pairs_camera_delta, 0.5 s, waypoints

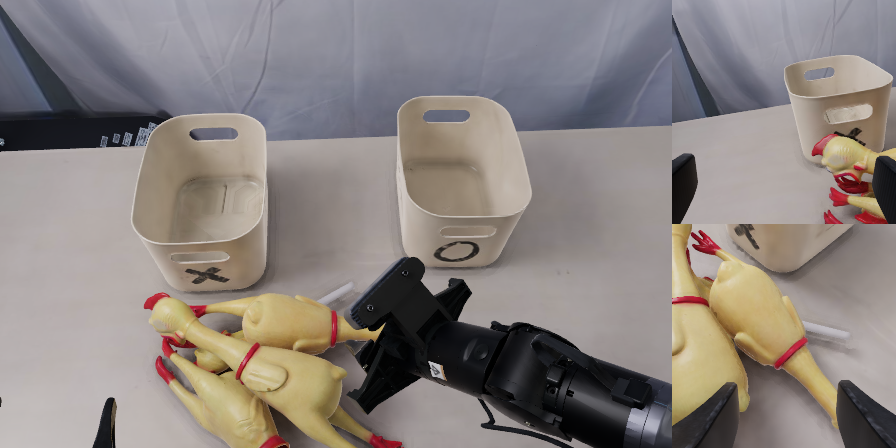R 41 115 606, -47 1 88, 68 -63 37, 51. L -272 179 529, -2 -74 68, 99 10 13, 100. Camera 727, 0 -61 -79

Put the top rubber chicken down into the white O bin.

R: position x=-183 y=+16 z=+48 rotation rx=-6.6 ry=+0.2 rz=-17.6 grip=-1
